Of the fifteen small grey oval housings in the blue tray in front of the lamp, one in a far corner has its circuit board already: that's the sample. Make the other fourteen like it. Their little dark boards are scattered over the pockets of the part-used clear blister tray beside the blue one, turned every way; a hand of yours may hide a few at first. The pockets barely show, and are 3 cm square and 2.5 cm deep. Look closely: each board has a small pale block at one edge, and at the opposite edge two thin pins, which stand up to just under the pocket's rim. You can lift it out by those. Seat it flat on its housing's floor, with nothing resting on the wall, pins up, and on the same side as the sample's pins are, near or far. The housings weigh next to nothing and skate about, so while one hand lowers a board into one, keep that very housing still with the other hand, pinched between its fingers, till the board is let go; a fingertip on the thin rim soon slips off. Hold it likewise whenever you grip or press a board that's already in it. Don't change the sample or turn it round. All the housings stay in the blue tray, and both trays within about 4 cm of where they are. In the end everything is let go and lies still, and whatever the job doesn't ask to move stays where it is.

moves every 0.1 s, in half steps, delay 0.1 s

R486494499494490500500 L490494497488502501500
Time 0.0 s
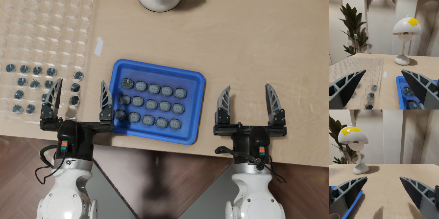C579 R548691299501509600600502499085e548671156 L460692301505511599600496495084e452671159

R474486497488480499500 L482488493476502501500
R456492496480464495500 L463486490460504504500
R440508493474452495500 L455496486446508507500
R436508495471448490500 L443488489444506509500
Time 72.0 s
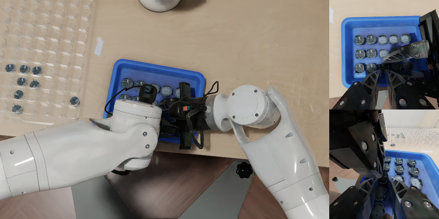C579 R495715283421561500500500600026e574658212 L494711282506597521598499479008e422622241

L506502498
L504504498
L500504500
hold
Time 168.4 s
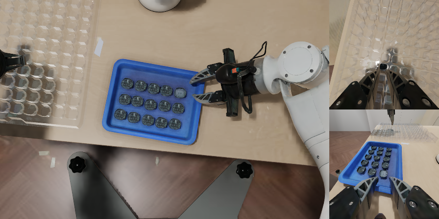C579 R520708299424565498497500600033e577640227 L413707313498597524600500510013e402608230

R494502500 L500504500
R488504501 L500506500
R484506499 L500508500
R486508497 L500508500
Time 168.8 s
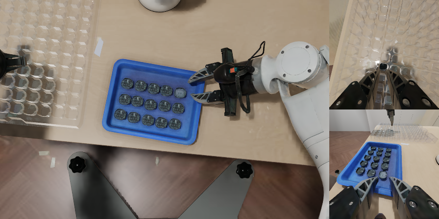C579 R518709300423564498497500600033e576640228 L413708313498597524600500510013e402608230

R488508497 L500508500500502500500
R488510497 L498508500
R488512499 L498508500
R488514497 L500510500
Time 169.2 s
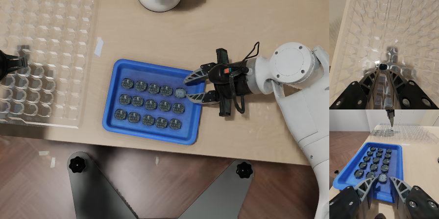C579 R516710300423564498497500600033e575641228 L413710313498597524600500509013e402609230

R488512499 L500508500
R492512496 L500510500
R494512498 L500514502e508496508
R498508498 L500510500e506496508
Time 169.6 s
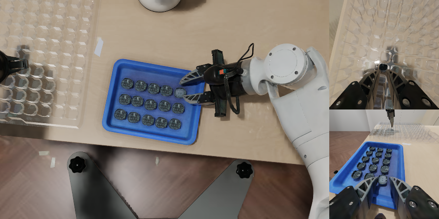C579 R514712300424564498498500600033e573641228 L414713313498597524600500509013e403609231

R498504498
L498498502
hold
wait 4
R500508498 L498498500500500500493
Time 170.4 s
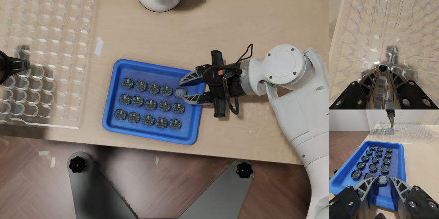C579 R514712300424565498497500600033e573642229 L413713313498597524600500509013e404609231

R500512498500502500500 L498498500500500500493
R500512500
R500512500
R500506500 L500486500
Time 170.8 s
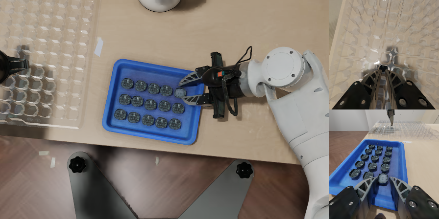C579 R514715299424565498498500600033e572642229 L413712313498597524600500509008e403608231

L500470500
L502454502
L504446502
L524460501
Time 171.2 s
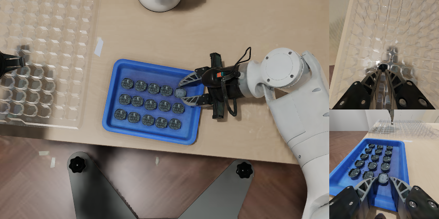C579 R513715299424565498498500600033e571642229 L413705312497597523600500509008e402606230

L546478498502504500500
L580492490502508498500
L601498487500508498500
L621500484500510498500
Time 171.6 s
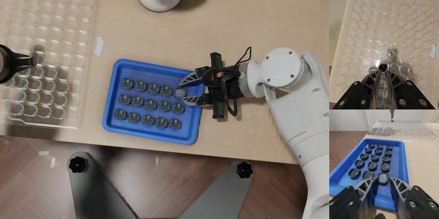C579 R514715299424565499498500600033e571642229 L426702311498597524600500506008e402604230

L627500485502512498500
L629500483500512498500
L629502481500510500500
R500500500500500500489 L629502481500512500500
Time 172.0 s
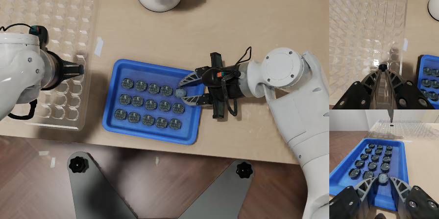C579 R514715299424565499498500600033e571642229 L451702308500597525600500500008e409605236

R500500500500500500489 L629502477500512498500e544526528
R500500500500500500494 L625502479502510498500e548532528
L629504479500510496500
L629502479500512498500
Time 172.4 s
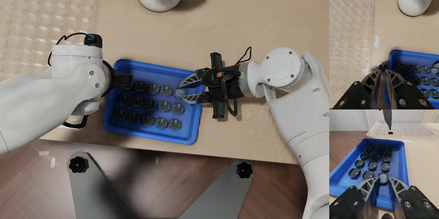C579 R514715299424565499498500600026e571642229 L476703304503597525600499493008e419608242

L625502481500510500500
R500500500500500500506 L617504482500508498500e571530522
L611504484500508498500e569534516
L585508485500506498500
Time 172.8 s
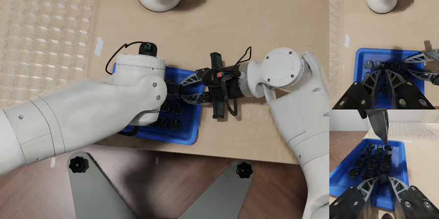C579 R514715299424565499498500600025e571642229 L500703300504597525599499487008e433612247

L565510488
L528508497
L512502497
hold
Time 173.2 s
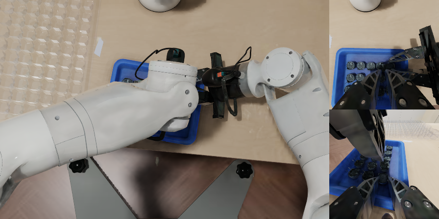C579 R514715299424565499498500600025e571642229 L507704299505597525599498485008e440615248

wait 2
L508502498
L514504497
L516506497
L514506497
